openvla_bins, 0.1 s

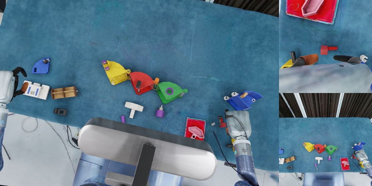R 360 125 1029, -4 18 98, -5 -98 17, 33, tips 2 100 113, -8 128 135, -13 79 74, -29 85 66, -47 88 59. L -407 -48 904, 48 -20 85, -2 -98 -22, 18, tips -3 103 109, 14 123 133, 23 76 92, 36 81 76, 55 87 71. Camera 1103, 0 -18 -98

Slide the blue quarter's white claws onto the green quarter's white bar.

131 116 112 122 120 139 103 128 128 128 128 128 128 128 128 128 128 128 128 128 128 128 128 128 128 128 128 128 58 128 128 128 128 128 128 128 128 128 128 128 128 128 128 128
